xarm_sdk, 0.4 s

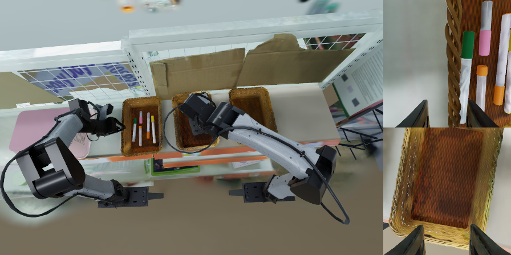R 261 -33 202, 41 14 -90, 28 -96 -2, 40. L 302 337 61, 24 -43 -87, 4 -89 45, 33. Camera 1 -6 846, 35 1 -94, -4 -100 -3
right.set_servo_cartesian([261.2, -33.0, 201.8, -178.6, -25.5, 15.5])
right.set_gripper_position(345)
left.set_servo_cartesian([302.5, 336.9, 60.8, 152.5, -11.1, 8.5])
left.set_gripper_position(288)

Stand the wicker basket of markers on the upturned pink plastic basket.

right.set_servo_cartesian([261.2, -33.0, 201.9, -178.5, -25.6, 15.4])
right.set_gripper_position(349)
left.set_servo_cartesian([306.5, 325.1, 46.6, 152.5, -10.2, 9.0])
left.set_gripper_position(293)
